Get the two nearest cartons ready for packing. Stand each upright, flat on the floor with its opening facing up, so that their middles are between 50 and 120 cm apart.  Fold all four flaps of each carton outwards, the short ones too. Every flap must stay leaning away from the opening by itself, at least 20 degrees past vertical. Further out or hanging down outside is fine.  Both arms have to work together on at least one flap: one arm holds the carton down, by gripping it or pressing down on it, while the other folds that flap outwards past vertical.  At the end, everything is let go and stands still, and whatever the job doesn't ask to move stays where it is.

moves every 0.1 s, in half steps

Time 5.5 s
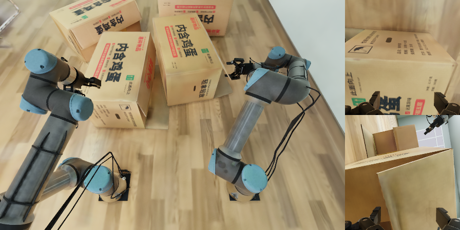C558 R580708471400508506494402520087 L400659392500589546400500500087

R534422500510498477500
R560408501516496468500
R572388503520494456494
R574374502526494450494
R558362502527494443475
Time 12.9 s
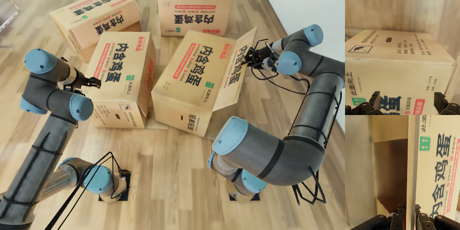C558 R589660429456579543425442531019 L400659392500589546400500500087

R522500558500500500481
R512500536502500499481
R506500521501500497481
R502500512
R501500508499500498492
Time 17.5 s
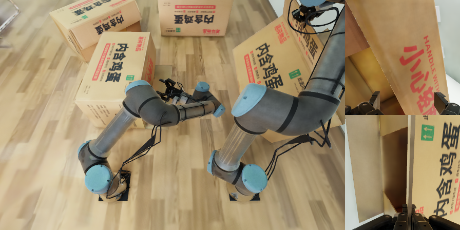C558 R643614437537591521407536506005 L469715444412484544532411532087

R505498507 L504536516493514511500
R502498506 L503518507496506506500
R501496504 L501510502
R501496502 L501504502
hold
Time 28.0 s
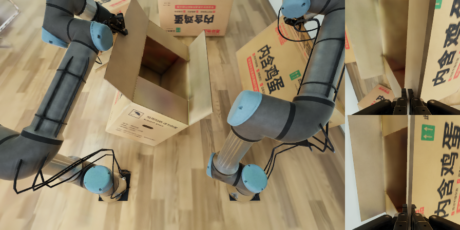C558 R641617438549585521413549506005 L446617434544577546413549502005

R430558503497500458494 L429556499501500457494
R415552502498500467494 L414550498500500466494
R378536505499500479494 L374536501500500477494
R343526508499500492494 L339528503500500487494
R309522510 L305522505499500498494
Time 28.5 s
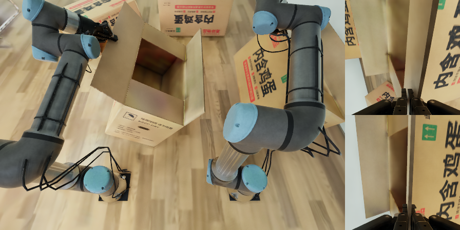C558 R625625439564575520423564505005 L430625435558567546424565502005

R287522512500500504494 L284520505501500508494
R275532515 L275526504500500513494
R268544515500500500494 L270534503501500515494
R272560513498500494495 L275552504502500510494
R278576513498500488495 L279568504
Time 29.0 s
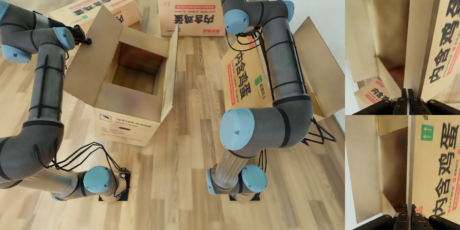C558 R592630441563575520423563506005 L397630436554570546420560502005

R288592511498500484495 L292584504501500502494
R297602511498500484495 L301596505499500498494
R320604510499498485495 L328596503
R341602509500498487495 L351594503500500494494
R371592508498498490495 L380584500500500494494
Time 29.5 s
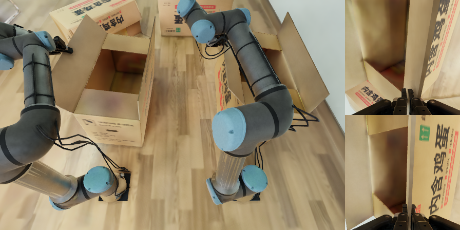C558 R565642443568571520427568505005 L371642437554570546420560502005

R393586506497500493495 L404574500500500494494
R420570504498500494514 L423562499500500494514
R439556502499500496512 L438554500500500496512
R451538501498500501512 L440538499500500500540
R456526502499500503512 L438526500500500504540
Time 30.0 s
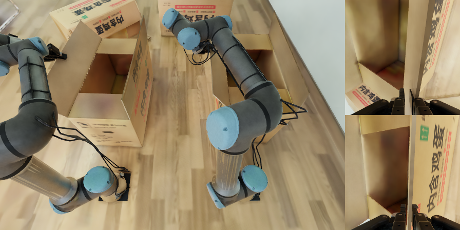C558 R551653444570569520429570505015 L358652437556568547422562503015

R441486503499500515540 L425484500500500517540
R423450506502500527540 L413442501500500528540
R452418503509492529540 L460412500500500523540
R488396502518484530540 L510392498499500515540
R561400498527476520540 L586402495497502503537
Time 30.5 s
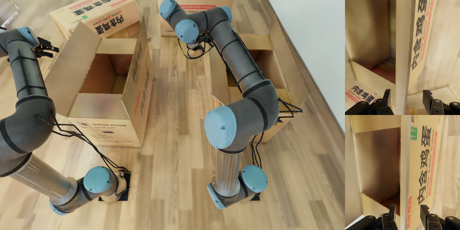C558 R544647445562575522423563505043 L349645437550573547416555503056

R628406494537472512540 L649416493495502493531
R677452489533476507530 L693454491498502494521
R708494485526482507530 L719494490497502497508
R722536482516488509522 L733528489499500503500
R730566481511494511509 L739550489499500509500
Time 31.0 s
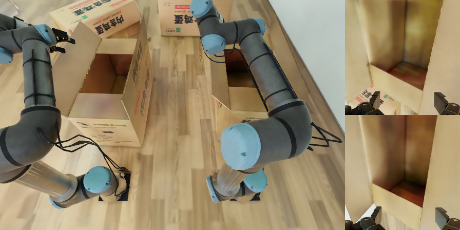C558 R569638444553574542417556506086 L378637437551573545417556503087

R732584481505496513500 L741562488500500511500
R735592482503498514500 L741568488500500513500
R735592482501498515500 L741570488501500515500
R737588481501500515500 L741570488501500515500
R738568481500500513500 L739568489500500513500
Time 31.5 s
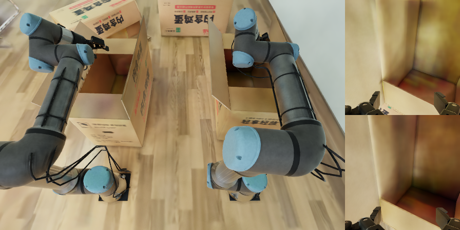C558 R605650442547577544413550506087 L414647436546577545413550503087

R740548480501500508500 L735564488501500508500
R738536481 L729562488
R737530481 L722562489
R718544482 L699568489
R699560483 L677574489
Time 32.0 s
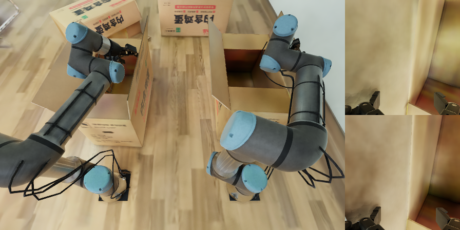C558 R640656439545577544412547506087 L448656435544578545412547503087

R655566486 L635568490
R618564490 L598560493
R574550493 L560542494
R544536496 L533528498
R523524498 L516518498
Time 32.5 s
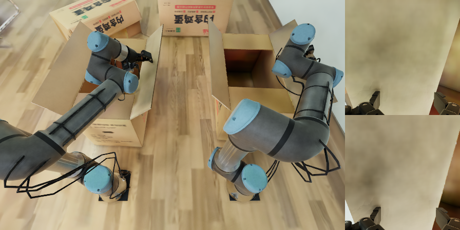C558 R656662438545577545412548506087 L462663434544578546412547503087

R510516498 L506512500
R506512500 L502508499
R502510499 L500506500
R500506500 L500506500
hold
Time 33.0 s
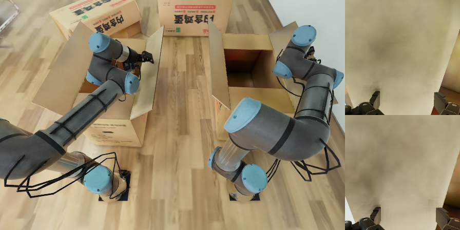C558 R658665438545578544412547506087 L463664434543578545412547503087

hold
hold
hold
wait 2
R474494505502498506500 L475494503502498506500
R452490509506498511500 L451490506504498511500
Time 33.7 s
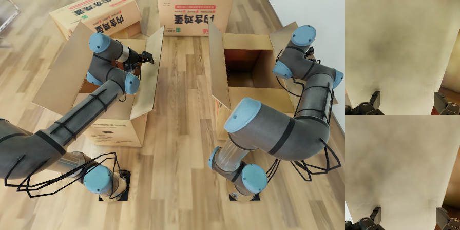C558 R657665438544578544412546506087 L463665434543578545412547503087

R396480520513496523500 L394480512512496525500
R346470528517496534500 L344468518518496536500
R303466540523494545500 L299466529522494547500
R275466549525494550500 L272466537526494552500
R287496576528494551500 L282500567526494552500
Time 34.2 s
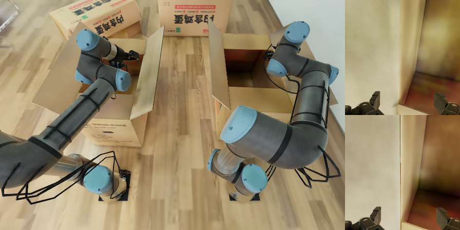C558 R634662443529580552405529507087 L440662438527580553404529504087

R308528598527494550500 L302532592527494550500
R345568627528496545500 L333572623526496546500
R372604649526496541500 L356606646524496542500
R407624650521498533500 L391624646519498533500
R433634645516498526500 L418632640516498526500
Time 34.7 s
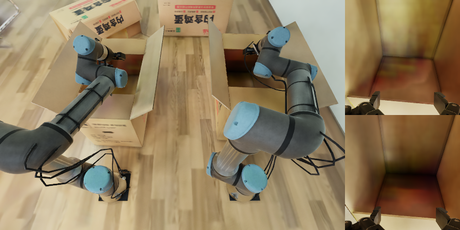C558 R613669459511577563401508508087 L417670453509577563400507504087

R460624631511498517500 L449620626511498517500
R479612619506500511500 L471606616506498511500
R490574604507500506500 L486566599504500505500
R499538592 L495528588
R502488572509500501500 L498478569509500501500
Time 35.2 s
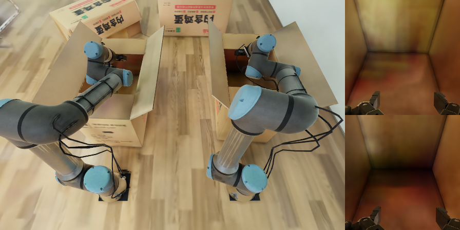C558 R608685479505574567400500508087 L411686472503574567400500504087

R504448556513500500500 L501440553513500500500
R505408552518500497500 L501400553519500499500
R503380554523500498500 L500372556525500499500
R505362569527500498500 L502356572530500499500
R506354583531500497500 L501350587532500499500
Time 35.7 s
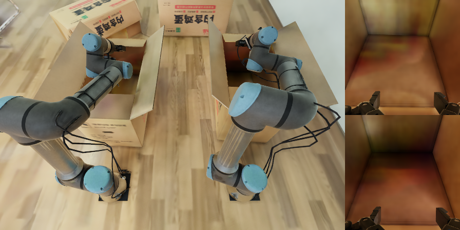C558 R609672488506568573400500508087 L411672481503567574400500504087

R508360610533500498500 L503358614533500498500
R510368633535500497500 L503370638536500499500
R511406660535500497500 L504410663535500497500
R514440679533500498500 L506448681533500498500
R513494681527500498500 L506500680525500499500
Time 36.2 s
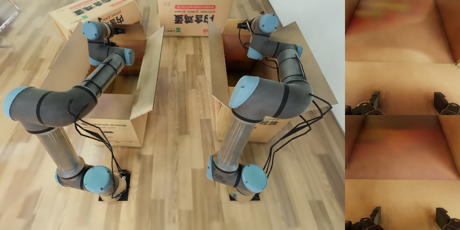C558 R610655508506554584400500508087 L412655502503553585400500504087

R513534675521500499500 L506540673519500499500
R512568651515500499500 L505568648513500500500
R511588631508500499500 L504584625508500499500
R506574579500500500500 L503568570498500501500
R505554535494500500500 L502546523491500499500
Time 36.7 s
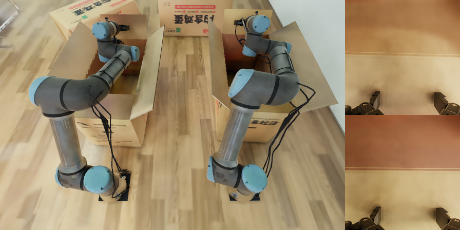C558 R612664529507548587400500508087 L413664523504548588400500504087

R499524453475504503500 L502518442467502497500
R497502386457506505500 L503496373447504495500
R494486319437510509500 L503480309424504490500
R492474274424512509500 L503472264407504486500
R491476245412512510500 L502474234395500482500
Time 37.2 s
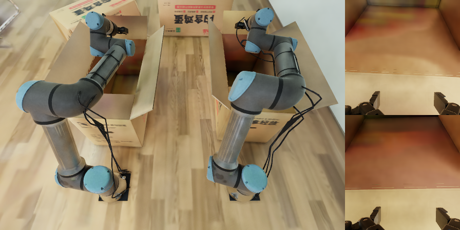C558 R611665513507568573401499511087 L413665505507571570400505505087

R489478226405510510500 L501478215385496479500
R489486216399508510500 L501482209378492478500
R487490212395508510500 L501488207373488475500
R487500212389504512500 L501500207366480474500
R486508213385502511500 L500508205357474473500
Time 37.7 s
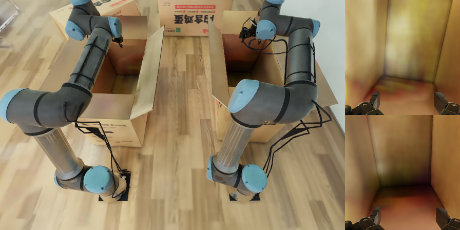C558 R609664472505596528401501516087 L414664464515598516401516495087

R485524206376498512500 L498526206346464472500
R483536201369494515500 L497542210337458472500
R484552213365490517500 L498552235341452475500
R485566228364488519500 L498560263347450479500
R489560278385488518500 L498548325378458484500
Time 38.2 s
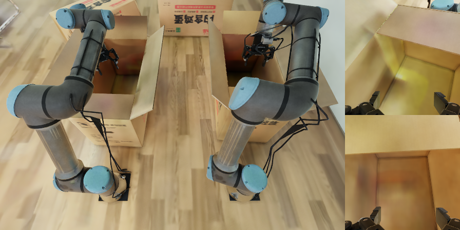C558 R606671429498593463401503512087 L413672423532578446408512462087

R491554324406490516500 L499540374407466490500
R497536384436492511500 L499524423440478495500
R499524430460494509500 L499514458464486496500
R501514463478498504500 L500508478482494498500
R502508482490498502500 L500504489491496499500
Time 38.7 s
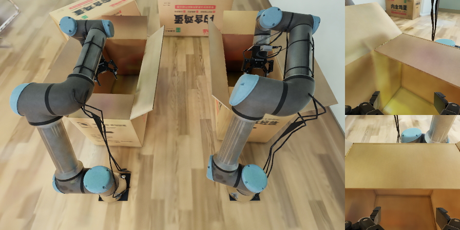C558 R605676411495575434400500507087 L413676411542557429414500449087

R501504491 L500502496
R503504497
R502502499
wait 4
R500510494
R499520485
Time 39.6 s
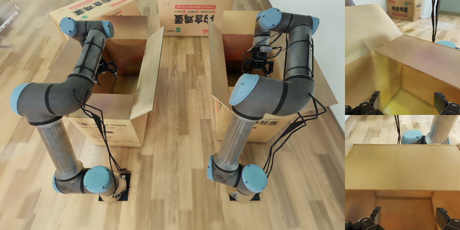C558 R605677410495574433400500507087 L413676410543555428414499449087

R499544464
R498562443
R498562428
R497554420
R498518426
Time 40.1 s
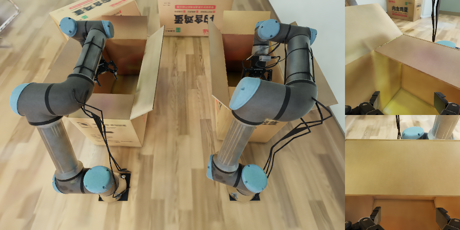C558 R605685402495574433400500507087 L413676410542556428414500449087

R498482437
R496444450
R498416460
R497396458
R496380455
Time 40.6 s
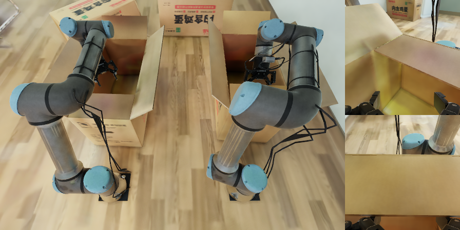C558 R605678395495574433400500507087 L413676410542556429414500449087

R495370436
R493364419504500500500
R493372396511500500500
R490382378515500499500
R489418352525500499500
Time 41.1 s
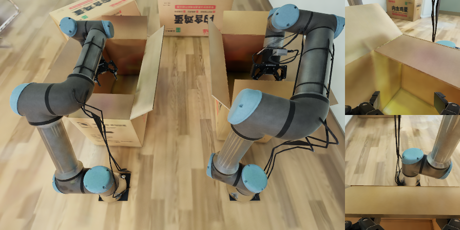C558 R604659382495576436400500507087 L413676410542556429414500449087

R487452330531500497500
R486500328537500497500
R487538334541500495500
R487570357539500496500
R488588376539500496500
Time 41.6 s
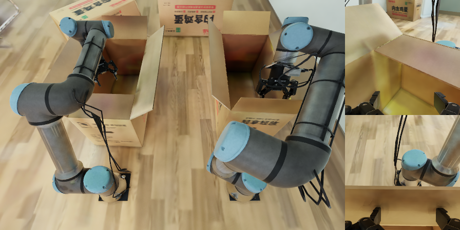C558 R603659358496587451400500507087 L413676410542556429414500449087

R490578412531500497500
R492562439523500498500
R496518482515500499500
R500480517508500499500
R495422562509498496500
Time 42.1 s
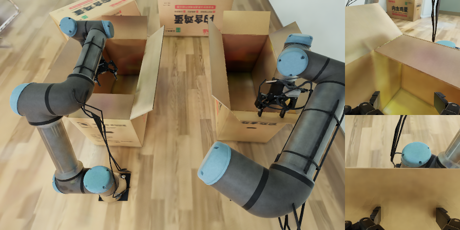C558 R602666350497592460400500507087 L413676410542556429414500449087

R494378596510496492500
R456358609524492478500
R420352611539490466500
R368370614554488461500
R328388616564488461500
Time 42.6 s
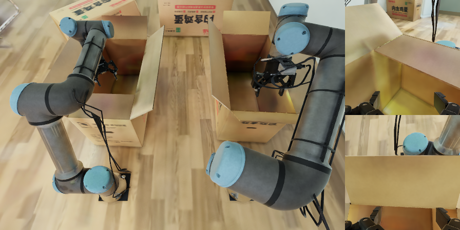C558 R594646366510596474401512504087 L413676410542556429414500449087

R303414619567488468500
R288434623566490477500
R277452627563492487500
R269464634560492494500
R269476634554492501500
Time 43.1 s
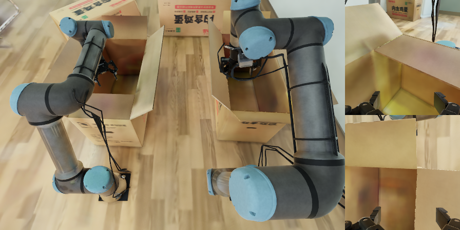C558 R564637386523597507403523505087 L413676410542556429414500449087

R270484634549494505500
R276490632544494509500
R282496631541494512500
R277500635538494516500
R273504641536494516500
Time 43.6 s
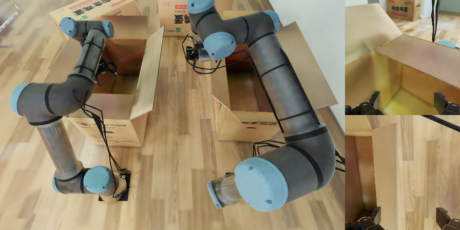C558 R534636405519594528402518506087 L413676410542556429414500449087

R271506642535494519500
R271508642533494520500
R273512641529494521500
R276514642527494522500
R310512619522494519500
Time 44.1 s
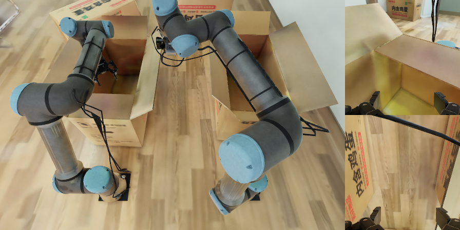C558 R498637429508589545400506505087 L413676410542556429414500449087

R344510597519496516500
R396506563513496512500
R435504537507498508500
R464500518
R481500507
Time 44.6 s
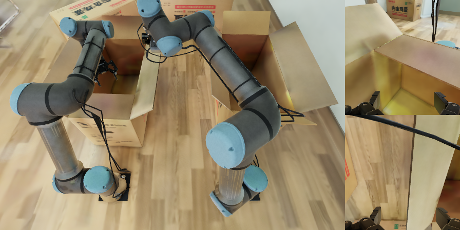C558 R483639439502586551400500504087 L413676410542556429414500449087

R490498502
R494498500
R496498500
hold
hold
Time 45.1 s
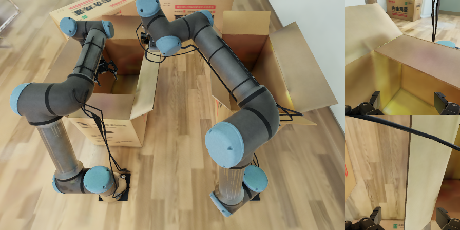C558 R482638439502586551400500504087 L413676410542556429414500449087

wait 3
R485504501
R468510506
R432520513
R401528520
R371538525500502500500
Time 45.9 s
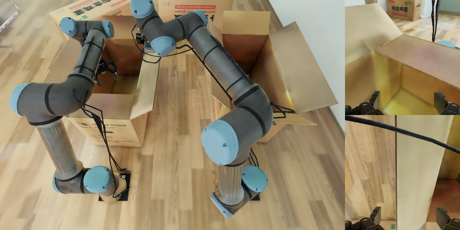C558 R475640440502586551400500504087 L413676410542556429414500449087

R350548529
R361572527
R376596523
R412616516
R444628510
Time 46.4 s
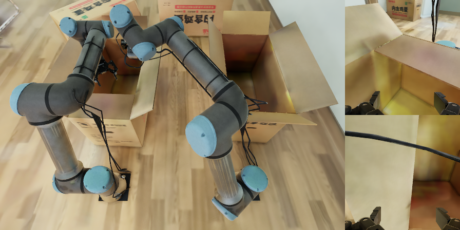C558 R456651444502586551400499505087 L413676410542556429414500449087

R472632504
R492634501
R502628499
R507618497
R506600498502502499460
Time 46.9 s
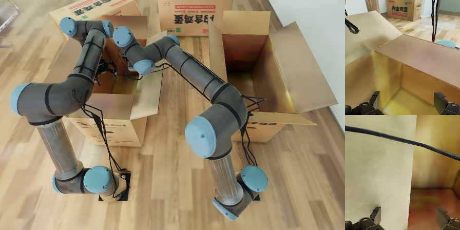C558 R453671444502586551400500505087 L413676410542556429414500449087

R506586498502502499460
R504560500502502499460
R502538499
R502522499500500500460
R500512500500500500460
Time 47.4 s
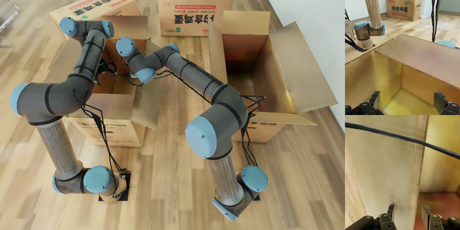C558 R454680444503586552400500505047 L413676410542556429414500449087

R500506500500500500460
R500504500500500500460
R500504500500500500460
R500504500500500500473
R500504500499500498480
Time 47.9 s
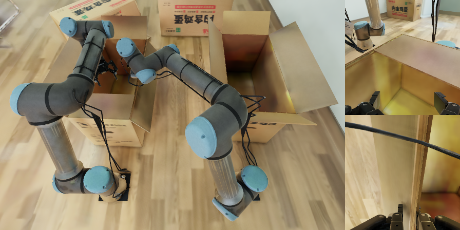C558 R453680444502586552400500505019 L413676410542556429414500449087

R500504500499500498480
R502504499499500498480
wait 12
L499510492
R500504500 L497520482
R500506500 L495538463500502500500
R500506500 L492552445
R500506500 L490548433
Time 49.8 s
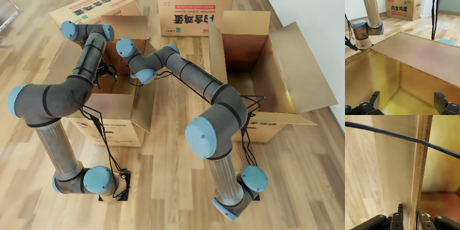C558 R453680444503585552400500505019 L413680406542555428414500449087

R500506500 L488540423
R500508500 L490510433
R500506500 L492482445
R500506500 L493448458
R502506499 L496422467
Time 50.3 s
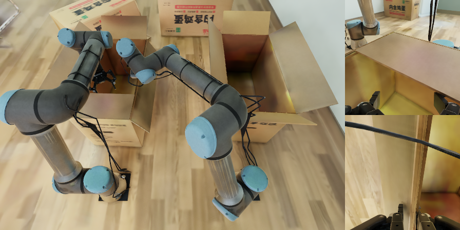C558 R453680444503585552400500505018 L411681397542556428414500449087

R502506499 L495404463
R502506499 L497392463
R502506499 L495384446502502499500
R502506499 L495380431
R502506499 L493388408508502503500
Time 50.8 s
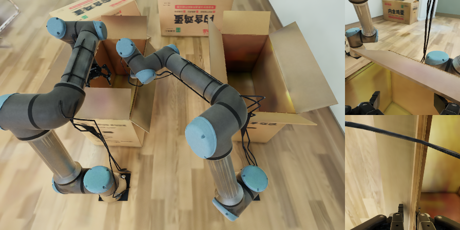C558 R453680444503585552400500505018 L411665390542556428414500450087

R502506499 L492398390510500505500
R502506499 L492422366517500511500
R502506499 L491446345522500513500
R502506499 L491482341525500516500
R502506499 L491510341528500517500
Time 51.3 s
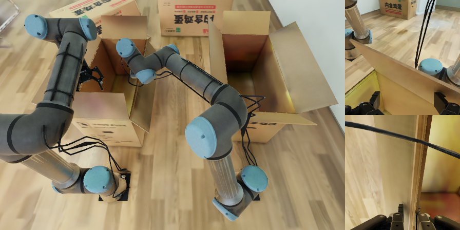C558 R453680444503585552400500505018 L410654373539563433413500450087

R502506499 L492546353530500518500
R502506499 L492572364532500518500
R502506499 L492582390530500517500
R502506499 L493584408527500515500
R502506499 L494564440519500512500
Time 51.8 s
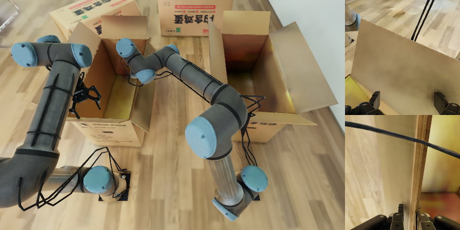C558 R453680444503585552400500505018 L409663351532577444413500450087

R502506499 L497544463514500510500
R502504499498500501540 L498502501508500505500
R502502499498500501540 L501466532
R502498499498500501540 L503424565
R502494499497500499540 L505394592
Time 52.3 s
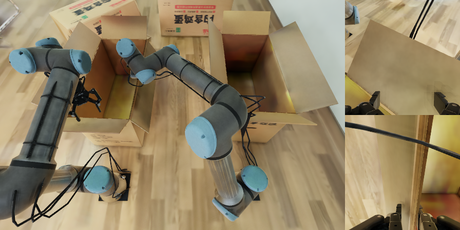C558 R453681444502586551400500505024 L408664351530580448414500450087

R503470501500500500537 L505402586
R501448502500500500522 L503418571
R510414503500500500534 L501446549
R520384501500500500529 L501468530
R548366501500500500527 L500484517
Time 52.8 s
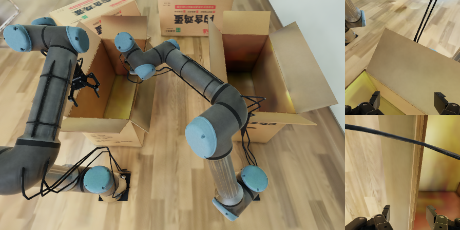C558 R454675444503586551400500505061 L409651361530580448414500450087

R570354499503500501526 L499492509
R578372498503500501515 L500496504
R578390498
R557424498
R538448499
